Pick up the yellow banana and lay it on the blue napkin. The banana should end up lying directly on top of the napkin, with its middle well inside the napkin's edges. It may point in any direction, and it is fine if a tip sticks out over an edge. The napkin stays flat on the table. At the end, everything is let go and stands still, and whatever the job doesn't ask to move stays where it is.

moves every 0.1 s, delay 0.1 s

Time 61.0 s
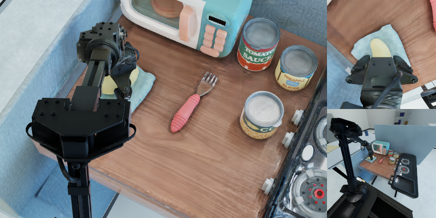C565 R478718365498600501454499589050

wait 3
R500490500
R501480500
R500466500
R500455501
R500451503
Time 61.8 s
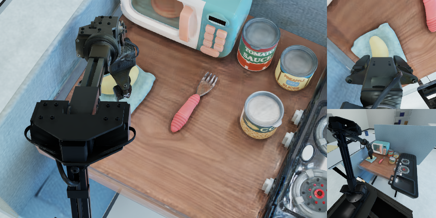C565 R478712365498600498454501589051

R500455502
R500472501
R500488500
R500495499
R500497498
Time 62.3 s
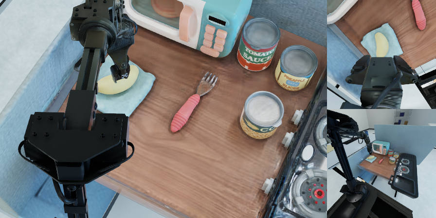C565 R478699366498600500454499589051

R500497498
R500496498
R500497499
R500498499
hold
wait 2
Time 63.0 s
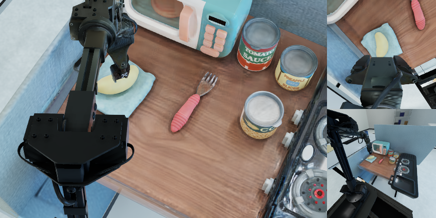C565 R478698366498600500454499589051

hold
hold
hold
hold
hold
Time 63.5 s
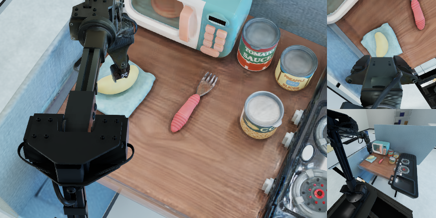C565 R478698366498600500454499589051

hold
hold
hold
hold
hold
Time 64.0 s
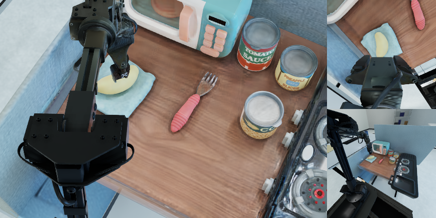C565 R478698366498600500454499589051

done
